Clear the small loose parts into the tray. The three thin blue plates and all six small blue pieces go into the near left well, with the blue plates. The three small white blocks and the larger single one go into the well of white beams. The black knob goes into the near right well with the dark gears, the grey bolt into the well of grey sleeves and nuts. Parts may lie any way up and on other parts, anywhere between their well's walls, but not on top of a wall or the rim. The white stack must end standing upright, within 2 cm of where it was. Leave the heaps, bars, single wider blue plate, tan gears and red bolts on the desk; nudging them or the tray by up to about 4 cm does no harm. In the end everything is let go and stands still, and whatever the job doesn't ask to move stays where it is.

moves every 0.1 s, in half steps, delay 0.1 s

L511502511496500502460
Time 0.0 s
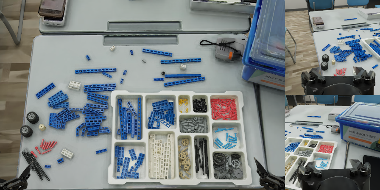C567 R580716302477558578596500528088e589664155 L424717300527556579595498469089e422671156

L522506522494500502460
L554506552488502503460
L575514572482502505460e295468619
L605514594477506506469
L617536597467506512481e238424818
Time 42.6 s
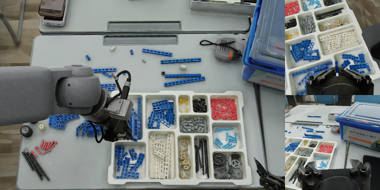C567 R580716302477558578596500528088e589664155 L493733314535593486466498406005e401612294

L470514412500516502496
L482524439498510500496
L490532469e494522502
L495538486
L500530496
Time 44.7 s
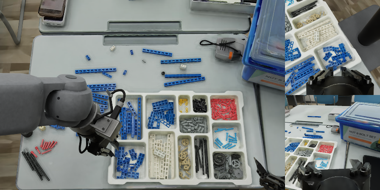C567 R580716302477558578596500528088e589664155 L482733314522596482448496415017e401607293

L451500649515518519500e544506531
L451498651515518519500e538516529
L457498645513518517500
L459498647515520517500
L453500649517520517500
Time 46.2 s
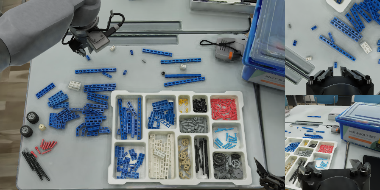C567 R580716302477558578596500528088e589664155 L459737384490599506422496438017e426620308

hold
L498512504500502500500
L495524508500504500500
L495534508
L493538508
L496532504
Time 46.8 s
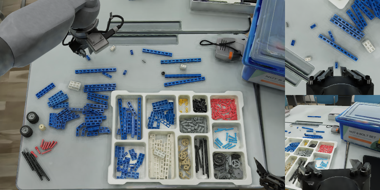C567 R580716302477558578596500528088e589664155 L459742385490599506421496439017e427623309

L496524502e498528500
L498514502e494522500
L502510500
L500504502500502500484
L500504502500502500484
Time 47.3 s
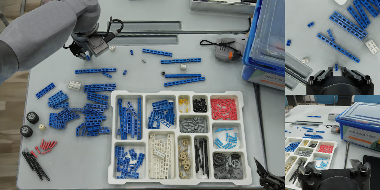C567 R580716302477558578596500528088e589664155 L458746386490599506420496440011e427627309

L500502500500500500490
hold
L500484500
L500468498
L502450502
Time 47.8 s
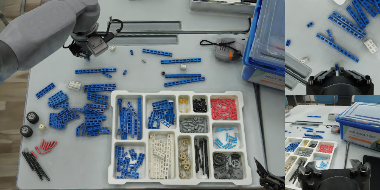C567 R580716302477558578596500528088e589664155 L458744385490599506420495440005e426627309

L504442502e477478492
L504462502e482492493
L506486502
hold
hold
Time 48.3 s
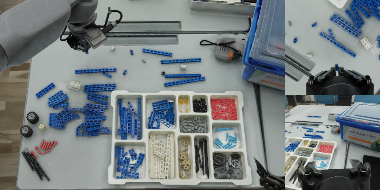C567 R580716302477558578596500528088e589664155 L458736386490599506420496440005e423623308

hold
L505490486500504500496
L510480475498506500496
L522480445498510498496
L534488422498514496496
L546498391494522496496
L551500375492526497496e450492474
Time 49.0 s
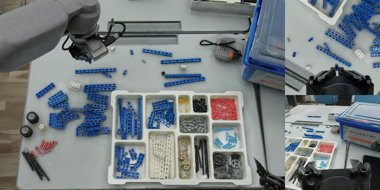C567 R580716302477558578596500528088e589664155 L463733374492600506416496446005e417618305

L552500365492526497496e452500474
L560500364492526495496
L558500364492526495496
L554498366494526496496
L550500365494526498496e479514488
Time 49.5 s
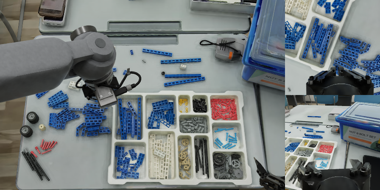C567 R580716302477558578596500528088e589664155 L476733339495600501405496468005e408617300

L550500363492528497496e486524495
L551504377492524497496
L542506395494520498496
L529518428496514500496
L520528451496510500496
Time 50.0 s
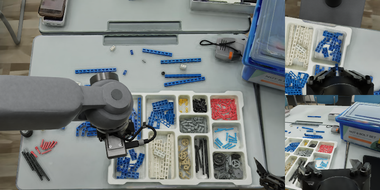C567 R580716302477558578596500528088e589664155 L487734313496600498401496486005e407620300

L508536477e506534506
L501538488e500536502
L500528496
L500518500
L500508502
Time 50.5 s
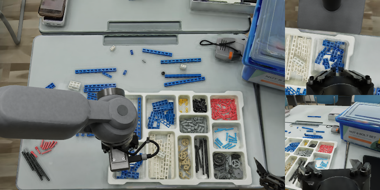C567 R580716302477558578596500528088e589664155 L488741309496600496401496488005e408625301

L498504500
hold
hold
L500500502500498500514
L500500502500498500513
L500490500500500500511
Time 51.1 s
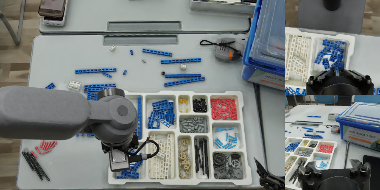C567 R580716302477558578596500528088e589664155 L488742310496600496401496487014e408625301

L500482500
L500464504
L502452506
L501460536506508500500
L502476560510516501500
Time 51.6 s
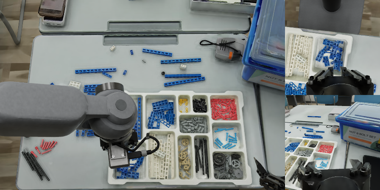C567 R580716302477558578596500528088e589664155 L487735311496600497401496488017e407623300

L499490600514522501500e502502502
L497496628516528499500e504512502
L495498644518530499500
L495498648518530499500
L495498648518530497500
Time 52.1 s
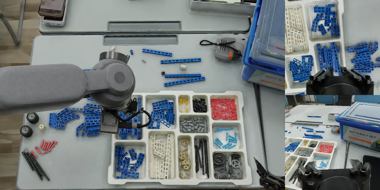C567 R580716302477558578596500528088e589664155 L487733338497599511401496513017e409622301

L491500648518530497500e508526507
L489510622514524497500e510530507
L497518598510518495500
L495520562506510498500
L494520532502504500500
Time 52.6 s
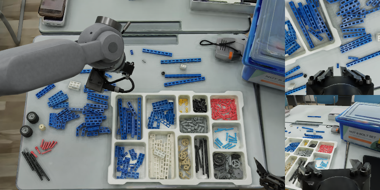C567 R580716302477558578596500528088e589664155 L486735370505597524407495536017e412626303

L499512510e512490507
L498506502e510484505
L498498504
hold
hold
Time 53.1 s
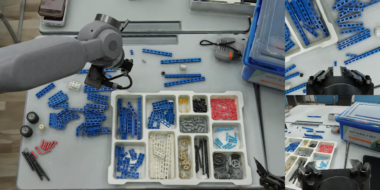C567 R580716302477558578596500528088e589664155 L486737371505597524407495537017e414626304

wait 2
L502512502
L504524504
L504536506
L503538508e527502512
L501532508e527494512
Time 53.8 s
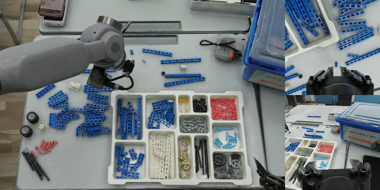C567 R580716302477558578596500528088e589664155 L487743372506597524407496537017e417628305

L497522508
L498514506
L500512502
L498508500500500500484e512486505
L498504500500498500483e514480505
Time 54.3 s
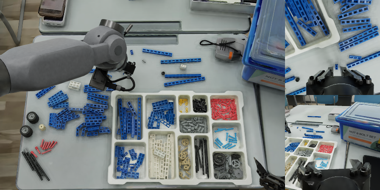C567 R580716302477558578596500528088e589664155 L488746373505597524407496537014e420627307

L494502500500500502490
hold
L500482500
L500466500
L500450502
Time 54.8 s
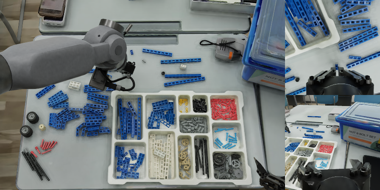C567 R580716302477558578596500528088e589664155 L487743373505597524407495537005e421623307

L502442500
L502462500e498466496
L504484500e504480500
hold
hold
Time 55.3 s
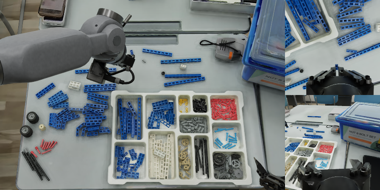C567 R580716302477558578596500528088e589664155 L487736374505597524407496536005e420617306

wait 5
L501490486
L502478470500502500496
L505482434498506502496
L509490404496508502496e475470484
L514500369492512501496
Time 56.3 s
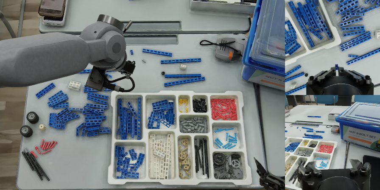C567 R580716302477558578596500528088e589664155 L488733362505597523408495539005e417614304

L511500352492514503496
L513502345492514503496
L516500343494516502496
L513502355494514502496e471514488
L510504364492512503496e477526492
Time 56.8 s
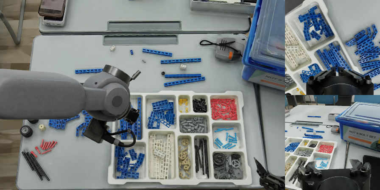C567 R580716302477558578596500528088e589664155 L490733330504598518412495548005e412610301

L513516399494510500496
L511524431496508500496
L502534466
L501540486
L498532496
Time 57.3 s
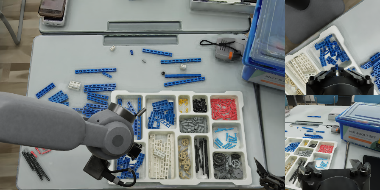C567 R580716302477558578596500528088e589664155 L492738312504599515416495554005e410616301

L498522500
L500510502
L500504502
hold
hold
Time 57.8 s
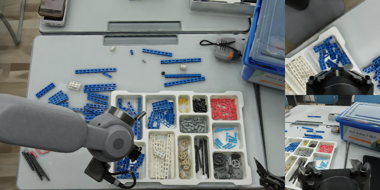C567 R580716302477558578596500528088e589664155 L492742312504599514416495554005e411618302

L502500500500500500514
L502500500500500500513
L500490500500500500511
L500480502
L500462506
L499450510
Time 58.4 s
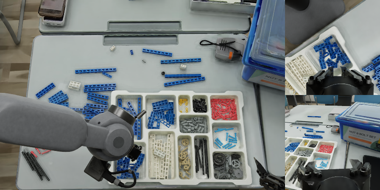C567 R580716302477558578596500528088e589664155 L492739312503599514416495553017e410617301

L493460542504502496500
L487476569506504494500e467498480
L472492608508506495500e465510479
L470496634510506495500
L461498652512504495500
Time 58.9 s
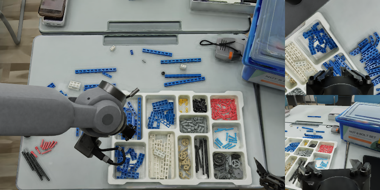C567 R580716302477558578596500528088e589664155 L488733331508598519419496558017e405615297

L462498656511506493500
L459500655511506493500
L456500657511506493500
L457500653511506493500e531500520
L457498655511504493500e544498527
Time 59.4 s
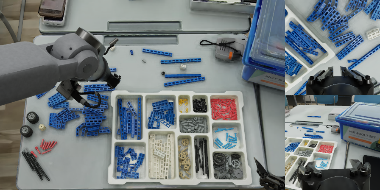C567 R580716302477558578596500528088e589664155 L481733364517595525424497565017e404617298

L458504635510504497500
L461514615510502499500
L477522568
L483522537502500500500
L493512516e517498509
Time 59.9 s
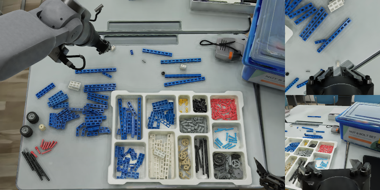C567 R580716302477558578596500528088e589664155 L475736391522592531426495567017e413620303

L494506506e512492505
L496500502
hold
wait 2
L504510506
L509520511
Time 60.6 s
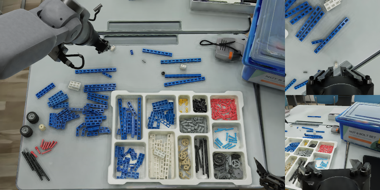C567 R580716302477558578596500528088e589664155 L474737392522592531426495567017e416621305

L513532511
L511536511
L507530511
L505524508e525508510
L502514506e520498507
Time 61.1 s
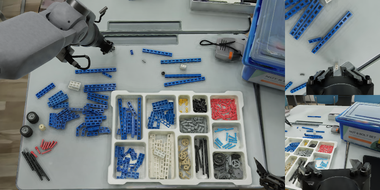C567 R580716302477558578596500528088e589664155 L477744394523592531426495567017e420625307

L498506502
L498500502500502500484
L500500502500502500484
L498500502500500500490
hold
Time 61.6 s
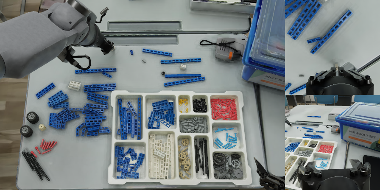C567 R580716302477558578596500528088e589664155 L477745395522592531427495568005e422624307

L500486500
L500472500
L500454500
L502446500
L502464500e500468496
